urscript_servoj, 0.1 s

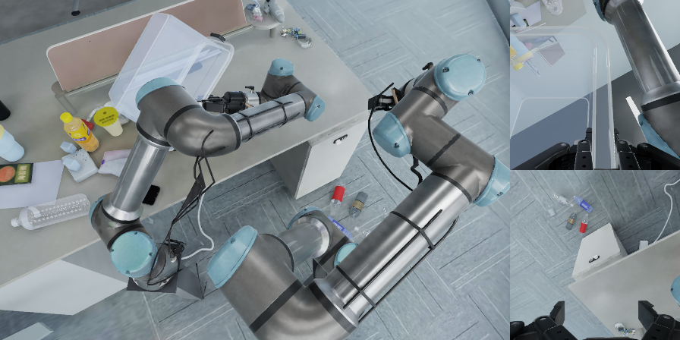R joints 44 -127 110 -95 -71 -42, 372 -373 433, 48 -3 -88, 1 100 -3, 88. L joints 44 -47 69 0 -68 -155, 435 188 342, -33 88 35, -71 -47 52, 23. Camera -167 -43 1093, 45 3 -89, 6 -100 0
servoj([0.7739, -2.2153, 1.9224, -1.6658, -1.2445, -0.7274]) # right
rq_move(0) # right
servoj([0.7664, -0.8202, 1.2040, 0.0007, -1.1890, -2.6989]) # left
rq_move(187) # left

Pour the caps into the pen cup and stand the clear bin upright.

servoj([0.7643, -0.8332, 1.1836, 0.0393, -1.1934, -2.7046]) # left
rq_move(254) # left
